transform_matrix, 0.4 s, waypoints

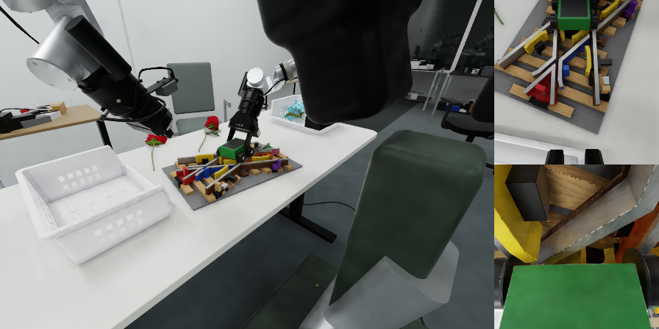R 315 -43 99, -12 58 -80, -97 -22 -1, 72. L 243 273 242, 14 -60 -79, -97 -22 0, 16. Camera -295 509 447, 62 -62 -48, -70 -71 0
right matrix: 0.185 -0.975 -0.124 0.315 -0.782 -0.223 0.582 -0.043 -0.595 -0.011 -0.804 0.099; gripper: 0.072
left matrix: 0.174 -0.975 0.140 0.243 -0.768 -0.224 -0.600 0.273 0.616 -0.003 -0.787 0.242; gripper: 0.016

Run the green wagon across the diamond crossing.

right matrix: 0.182 -0.976 -0.121 0.328 -0.793 -0.218 0.569 -0.102 -0.582 -0.008 -0.813 0.096; gripper: 0.068
left matrix: 0.175 -0.974 0.142 0.243 -0.768 -0.225 -0.599 0.273 0.616 -0.004 -0.788 0.242
